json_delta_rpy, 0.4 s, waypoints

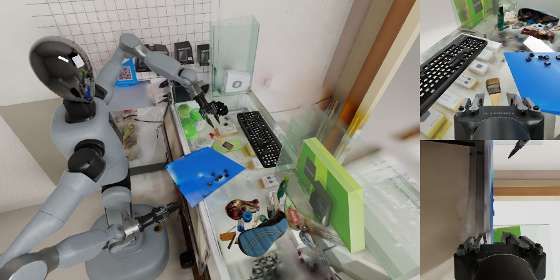R 281 -270 5, 97 25 1, -1 0 100, 30. L 576 98 108, 35 -68 -64, -90 -44 -3, 45. Camera 255 -861 983, 20 68 -70, 96 -28 0

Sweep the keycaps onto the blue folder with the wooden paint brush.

{"right": {"position": {"x": -1.1, "y": -1.3, "z": -0.7}, "rotation": {"roll": -0.1, "pitch": 0.1, "yaw": 0.0}, "grip": 0.30}, "left": {"position": {"x": -1.3, "y": 0.2, "z": 0.0}, "rotation": {"roll": 0.0, "pitch": 0.2, "yaw": 0.0}, "grip": 0.45}}
